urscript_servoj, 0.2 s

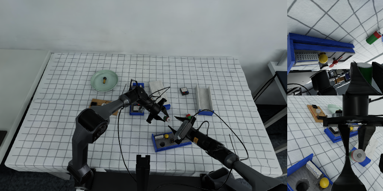R joints 23 60 -14 -46 -28 12, 234 -116 150, 66 65 -37, 75 -55 37, 49. L joints -36 112 -83 -49 55 -57, 281 -77 108, -15 -67 -73, 75 -55 35, 26. Camera -133 21 928, 55 2 -83, 5 -100 1
servoj([0.4052, 1.0426, -0.2375, -0.8035, -0.4866, 0.2099]) # right
rq_move(129) # right
servoj([-0.6280, 1.9634, -1.4532, -0.8548, 0.9542, -1.0002]) # left
rq_move(190) # left

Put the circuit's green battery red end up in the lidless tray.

servoj([0.4051, 1.0477, -0.2342, -0.7850, -0.4893, 0.1950]) # right
rq_move(132) # right
rq_move(206) # left
